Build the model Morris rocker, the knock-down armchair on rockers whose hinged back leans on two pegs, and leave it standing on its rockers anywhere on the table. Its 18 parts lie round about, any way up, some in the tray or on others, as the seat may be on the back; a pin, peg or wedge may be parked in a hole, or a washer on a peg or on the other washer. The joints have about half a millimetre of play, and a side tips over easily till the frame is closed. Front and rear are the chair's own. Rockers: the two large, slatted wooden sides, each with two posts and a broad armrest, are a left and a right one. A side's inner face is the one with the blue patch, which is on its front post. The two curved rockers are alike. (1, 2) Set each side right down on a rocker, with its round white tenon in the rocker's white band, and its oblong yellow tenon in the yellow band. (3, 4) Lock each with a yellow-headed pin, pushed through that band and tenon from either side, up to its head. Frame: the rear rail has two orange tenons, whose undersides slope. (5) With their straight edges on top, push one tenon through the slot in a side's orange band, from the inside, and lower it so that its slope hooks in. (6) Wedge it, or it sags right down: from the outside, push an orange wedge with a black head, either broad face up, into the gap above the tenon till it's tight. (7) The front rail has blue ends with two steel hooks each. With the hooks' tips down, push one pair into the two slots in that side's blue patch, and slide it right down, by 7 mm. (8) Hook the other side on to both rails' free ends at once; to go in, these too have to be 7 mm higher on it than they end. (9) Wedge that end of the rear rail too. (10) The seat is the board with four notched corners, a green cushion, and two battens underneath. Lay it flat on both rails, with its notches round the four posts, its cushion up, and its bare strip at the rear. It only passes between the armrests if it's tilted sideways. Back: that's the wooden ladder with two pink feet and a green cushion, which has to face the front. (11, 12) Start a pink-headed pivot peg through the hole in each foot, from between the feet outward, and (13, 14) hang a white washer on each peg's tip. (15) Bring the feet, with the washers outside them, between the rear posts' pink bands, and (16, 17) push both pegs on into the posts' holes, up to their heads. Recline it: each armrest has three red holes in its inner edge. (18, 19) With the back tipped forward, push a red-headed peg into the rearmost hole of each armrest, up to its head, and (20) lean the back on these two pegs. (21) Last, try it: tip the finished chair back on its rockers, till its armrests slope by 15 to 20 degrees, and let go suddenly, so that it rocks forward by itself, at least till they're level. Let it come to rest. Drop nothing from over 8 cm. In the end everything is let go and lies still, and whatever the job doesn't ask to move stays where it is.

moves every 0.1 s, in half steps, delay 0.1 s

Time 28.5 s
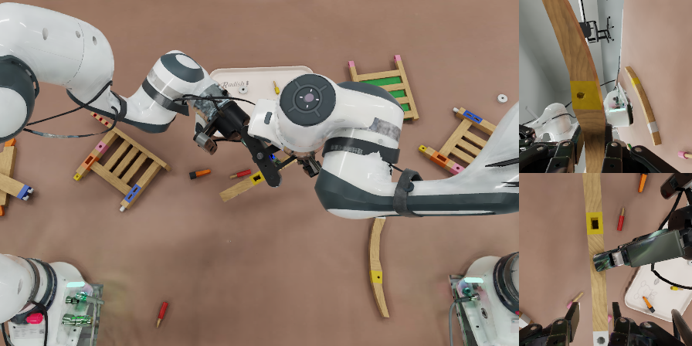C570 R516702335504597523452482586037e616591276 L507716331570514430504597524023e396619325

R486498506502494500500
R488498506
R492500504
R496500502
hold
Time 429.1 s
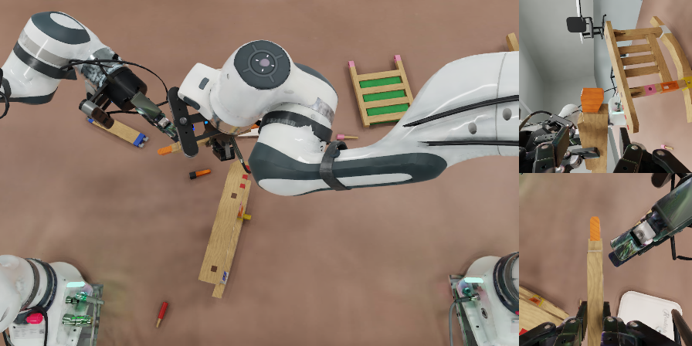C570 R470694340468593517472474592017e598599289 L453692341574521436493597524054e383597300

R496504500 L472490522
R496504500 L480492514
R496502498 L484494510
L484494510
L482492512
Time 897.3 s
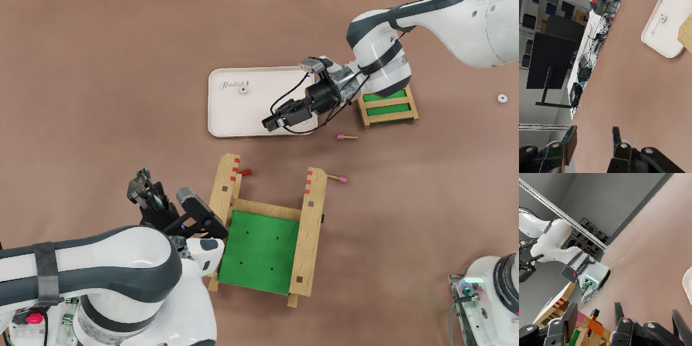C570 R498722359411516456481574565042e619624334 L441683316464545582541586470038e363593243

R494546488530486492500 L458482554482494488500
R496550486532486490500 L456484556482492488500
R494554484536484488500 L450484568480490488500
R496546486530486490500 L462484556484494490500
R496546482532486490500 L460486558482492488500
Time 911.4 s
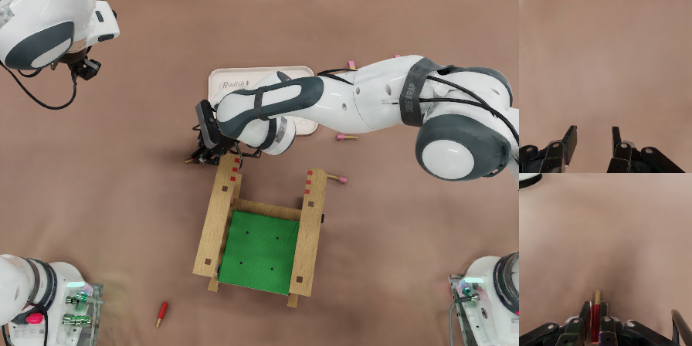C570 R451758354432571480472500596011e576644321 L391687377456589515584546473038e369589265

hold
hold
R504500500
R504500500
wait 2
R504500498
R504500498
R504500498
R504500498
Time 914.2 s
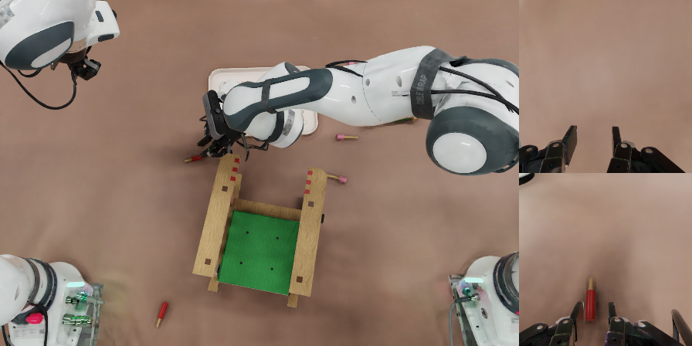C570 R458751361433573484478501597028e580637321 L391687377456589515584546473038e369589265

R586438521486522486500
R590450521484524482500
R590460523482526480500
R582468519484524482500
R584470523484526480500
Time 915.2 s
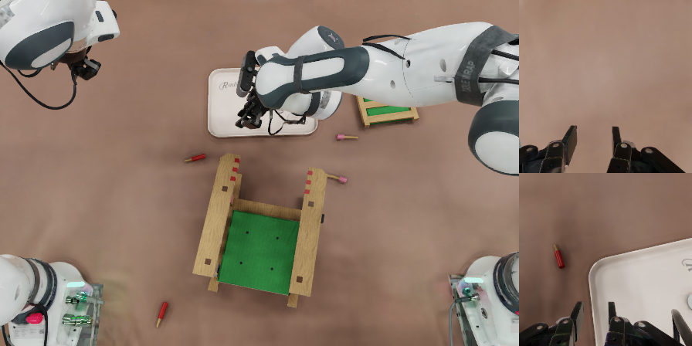C570 R485743377447584494516517597028e588621316 L391687377456589515584546473038e369589265

R576478522484526482500
R580480525484528480500
R572482518486524482500
R574480522484526482500
R578480523484528480500
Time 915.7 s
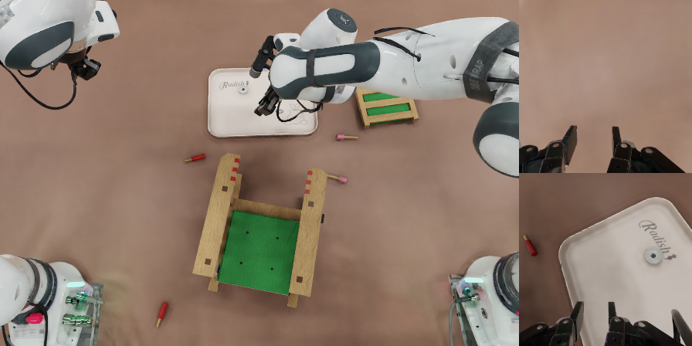C570 R498742385456590496536521591028e590618314 L391687377456589515584546473038e369589265

R568480518484524482500
R572480520484526482500
R574480524484528480500
R564482520486524484500
R566480524484526482500
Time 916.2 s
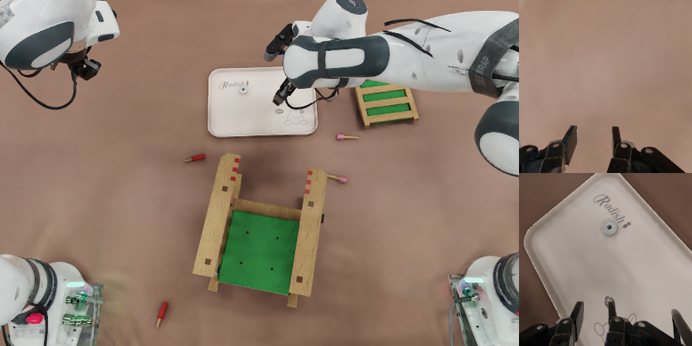C570 R512743392467594496555523580028e591616314 L391687377456589515584546473038e369589265

R568480530484528482500
R558478526486526484500
R560478534486526484500
R562480536484528482500
R552482532486524484500
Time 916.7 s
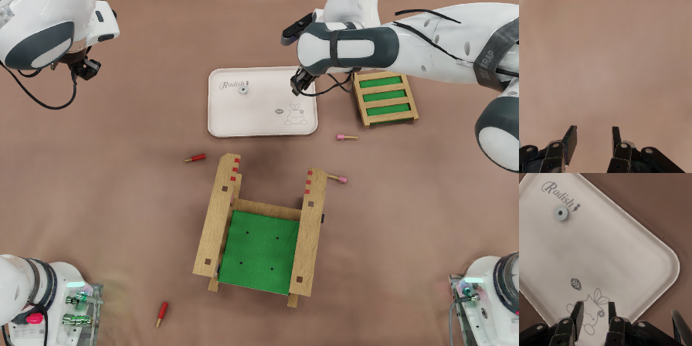C570 R526742399476597494572522566028e592616314 L391687377456589515584546473038e369589265

R554486538484526482500
R558492542484528480500
R548498540486524482500
R554504546486526482500
R558508550484528480500
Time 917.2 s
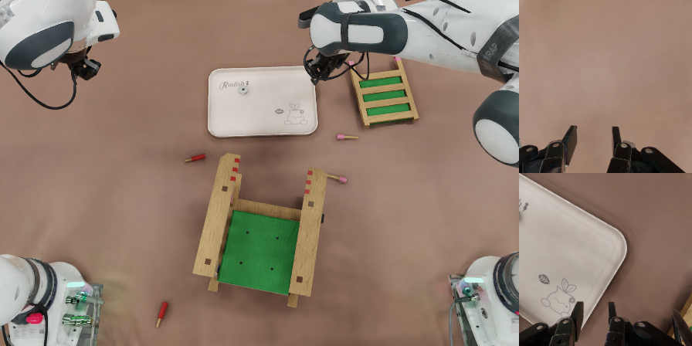C570 R538741405486598490585518550028e593618317 L391687377456589515584546473038e369589265

R550506546486524482500
R556508552486526482500
R560508554484528480500
R552506548486524484500
R548508548486522484500
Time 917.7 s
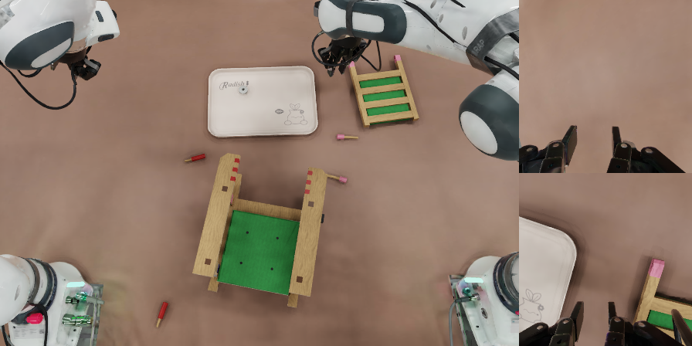C570 R551743412495599484594510532028e593623322 L391687377456589515584546473038e369589265

R540510542488520486500
R536510538488518486500
R528510534490514488500
R518506526492510492500
R514504522492508494500
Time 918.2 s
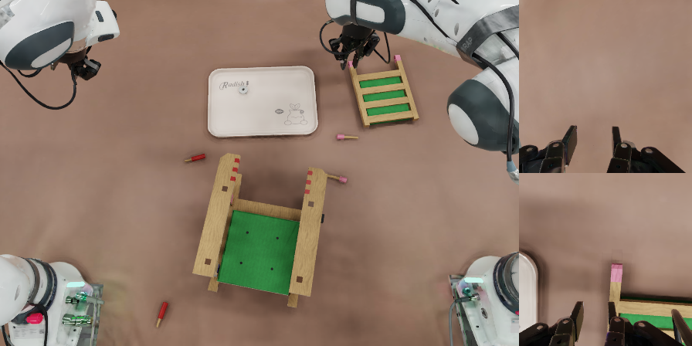C570 R559745418500598479598504519028e593630327 L391687377456589515584546473038e369589265

R510500518494506494500
R510498516494504494500
R508498516494504496500
R508500516494504496500
R510502516494504496500
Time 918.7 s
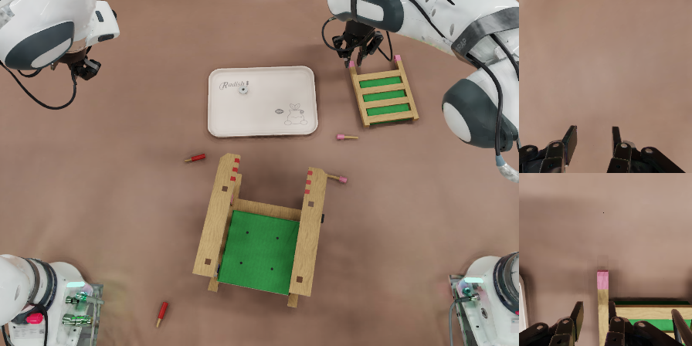C570 R562747420502597477599501514028e593633330 L391687377456589515584547473038e369589265

R508500514494502496500
R502498510494500498500
R498494508
R494492506
R494492504
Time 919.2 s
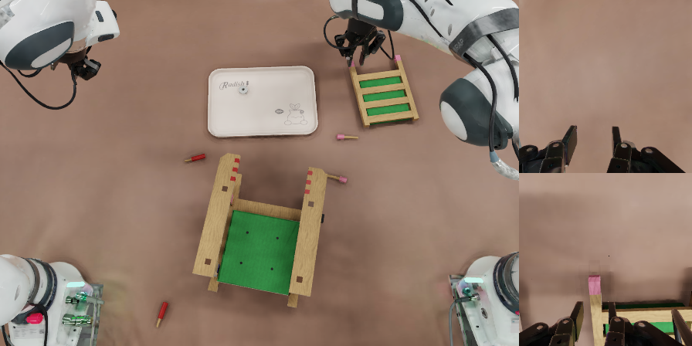C570 R564748421503597476599500512028e593635331 L391687377456589515584547473038e369589265

R494492504
R496494506
R498498506
hold
hold
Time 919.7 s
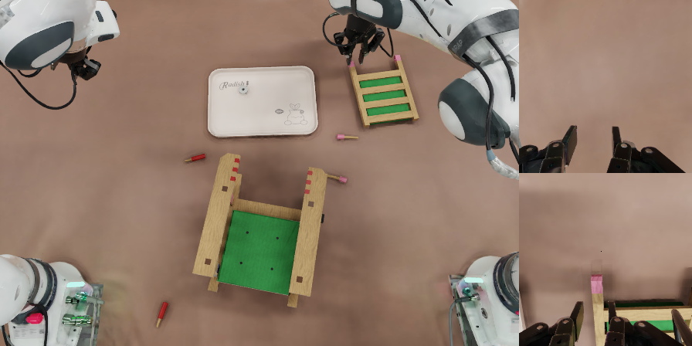C570 R563747422504597474599500512028e593637332 L391687377456589515584547473038e369589265

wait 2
R498498496
R498496498
R498496496
R498496496
R498498496
R498498496
R498500496
R498502494
R498508492
R498512490
R498520488
R498526486
R498534486
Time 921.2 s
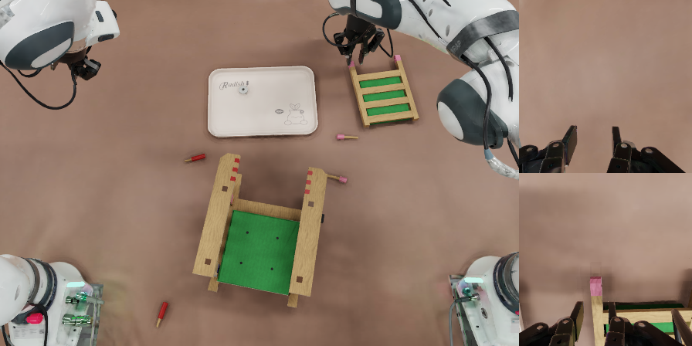C570 R564748422504596474599499512028e593638332 L391687377456589515584547473038e369589265

R496538486
R494540488
R494538490
R494532492
R494528492
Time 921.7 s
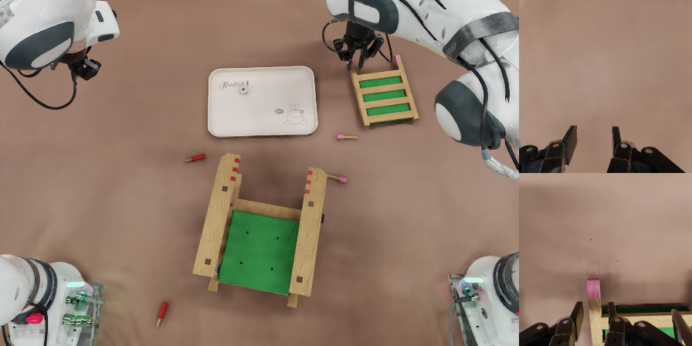C570 R564752420505596473599499513028e593639333 L391687377456589515584547473038e369589265

R494528492
R494526492
R494528492
R492528492
R492526492
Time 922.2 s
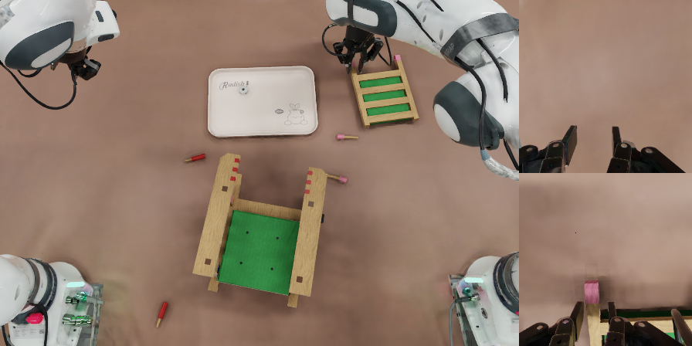C570 R564754420505596473599498512028e592639333 L391687377456589515584547473038e369589265

R492524494
R492520494504500504500
R492518496504500504500
R492516494
R492514494
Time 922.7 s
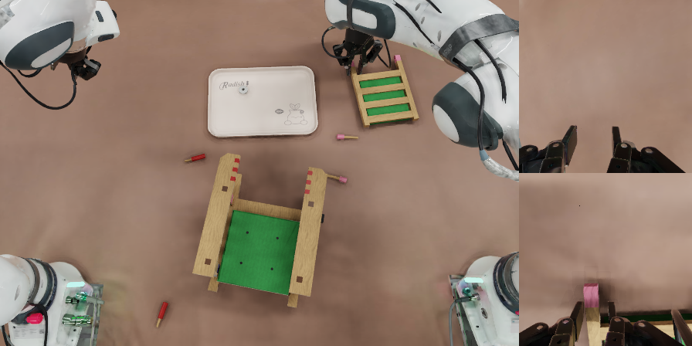C570 R564756419505596473599498512028e592640333 L391687377456589515584547473038e369589265

R492514494
R492512494
R494510494
R494506494
R496500496
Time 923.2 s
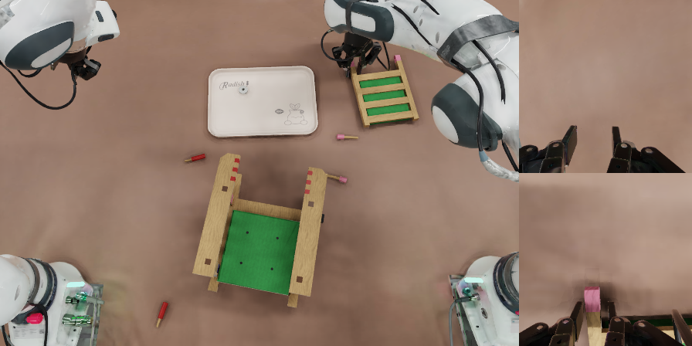C570 R564758419505597475599499513028e592640332 L391687377456589515584547473038e369589265

R496494498
R498492498
R500492498
R500492498
R500494498
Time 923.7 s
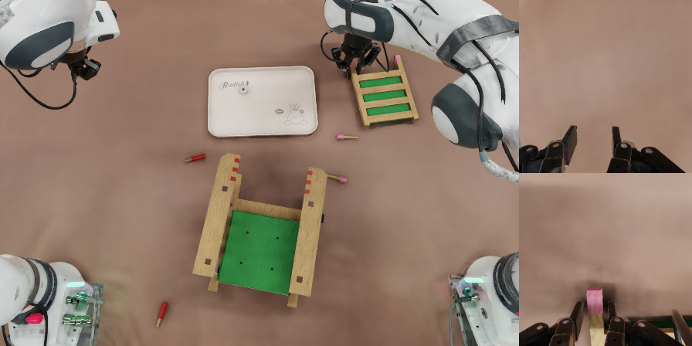C570 R563758419504597475599500513028e592639332 L391687377456589515584547473038e369589265

R502496498
hold
hold
hold
hold
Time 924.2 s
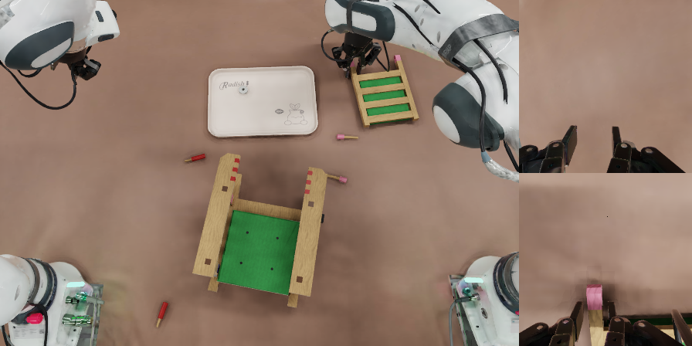C570 R563758419503597475599500512028e592639332 L391687377456589515584547473038e369589265

R500500500500500500472
R500500500500500500472
R500500500500500500472
R500500500500500500486
R500500500500500500486
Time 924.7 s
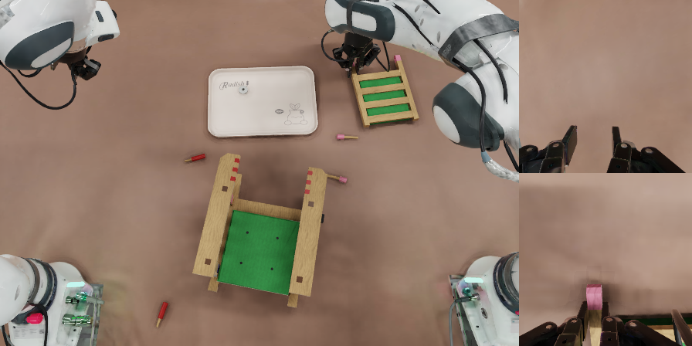C570 R563758419503597475599500512015e592638332 L391687377456589515584546473038e369589265

R500500500500500500486
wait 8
R500494500 L520502500496498492500
R500488500 L538506502494496486500
R500472500 L568512502488492474500
R500456500 L592514507482490466500
R500458498 L582512513484494472500
R500448492498502504490 L592514519482494470500
R500442488496502506490 L602520521478494466500
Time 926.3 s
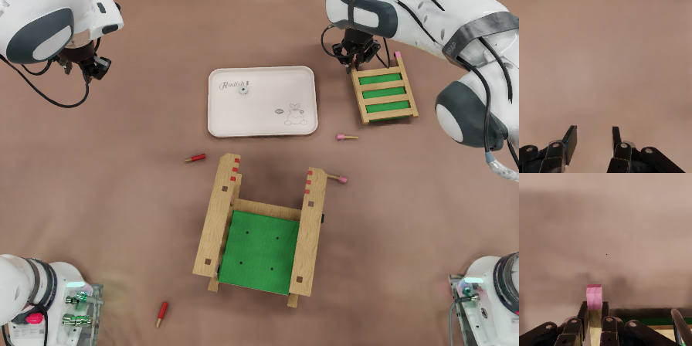C570 R562753420502597476599501512015e593636331 L401688375470595509592532477038e370589267

R500448486496502506490 L596520521480496468500
R494446480494504516490 L600520523478496468490
R486446478494506526490 L606522523478496464490
R488454478494506526490 L596518521480496468490
R486452478494508530490 L600520523480496466500
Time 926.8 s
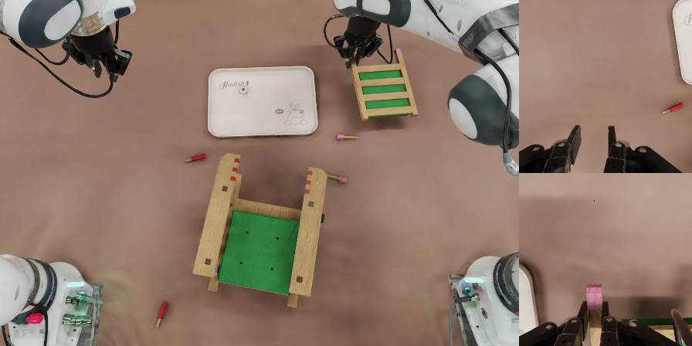C570 R560744417492596474599511510015e596629329 L416691376489599498597510480028e373589274

R482452478494510536490 L608520521480494464500
R480460480496510532490 L598518521482496468500
R480458480498510534490 L602518523480496466500
R478456480498510536490 L608518523480496464500
R480460482498510532490 L598516523482496468500
